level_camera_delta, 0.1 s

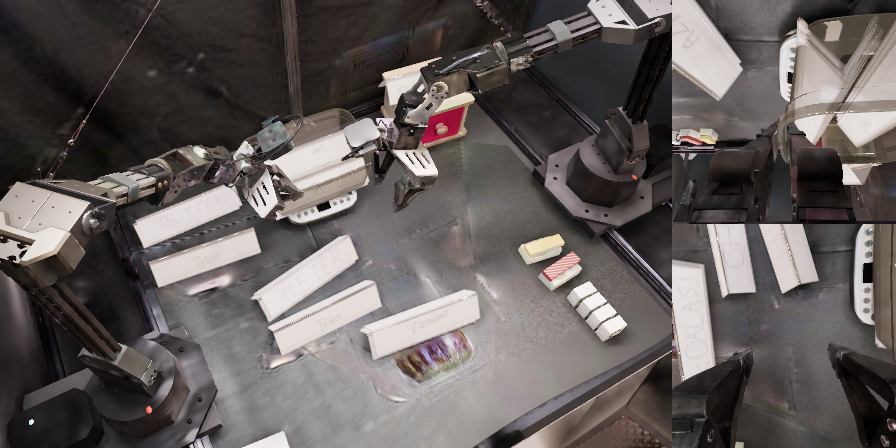R 88 772 593, -28 93 -23, -38 11 92, 63. L -73 809 627, 66 70 28, -40 1 92, 3. Camera 928, 0 82 57, 100 0 0

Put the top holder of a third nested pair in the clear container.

R513515464504500500501 L500500500500500500497
